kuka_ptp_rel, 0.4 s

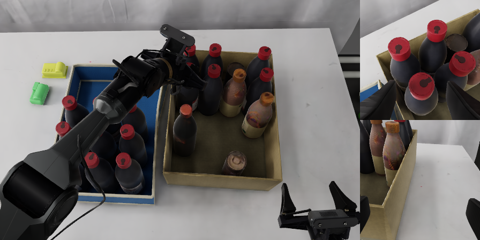R joints 4 2 1 -5 19 4, 180 -294 166, 97 2 -26, 3 -100 2, 100. L joints -32 117 -105 -3 37 2, 472 -29 225, 60 -41 -68, -57 -82 -1, 53. Camera -3 0 865, 46 -2 -89, -2 -100 1

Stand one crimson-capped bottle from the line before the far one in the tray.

R: GRIP(99.8)
L: PTP_REL {A1 -0.03, A2 1.36, A3 -0.32, A4 -0.02, A5 -1.13, A6 0.06}
L: GRIP(53.7)
